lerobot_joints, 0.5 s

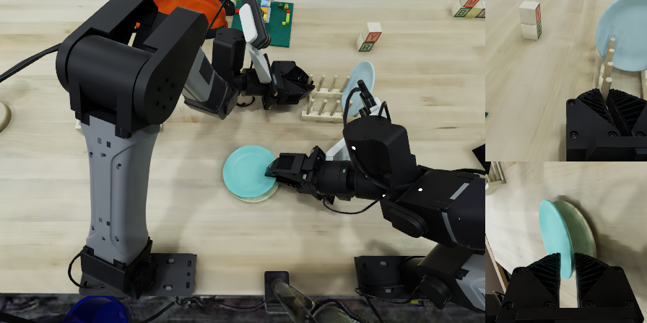R joints 39 70 14 14 -23 68, 186 1 41, 28 74 -62, -18 -59 -79, 16. L joints -22 132 60 49 56 18, 401 -84 41, 17 -96 -22, -98 -18 3, 7. Camera 22 57 530, 36 1 -93, 1 -100 -1
{"right_j1.pos": 39.4, "right_j2.pos": 70.4, "right_j3.pos": 14.0, "right_j4.pos": 14.5, "right_j5.pos": -22.8, "right_j6.pos": 68.2, "right_grip.pos": 17, "left_j1.pos": -22.3, "left_j2.pos": 131.5, "left_j3.pos": 60.2, "left_j4.pos": 48.7, "left_j5.pos": 55.9, "left_j6.pos": 18.1, "left_grip.pos": 7}

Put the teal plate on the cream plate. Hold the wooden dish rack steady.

{"right_j1.pos": 34.4, "right_j2.pos": 57.2, "right_j3.pos": 12.7, "right_j4.pos": 1.1, "right_j5.pos": -26.4, "right_j6.pos": 64.4, "right_grip.pos": 17, "left_j1.pos": -22.3, "left_j2.pos": 131.5, "left_j3.pos": 60.2, "left_j4.pos": 48.7, "left_j5.pos": 55.9, "left_j6.pos": 18.1, "left_grip.pos": 0}
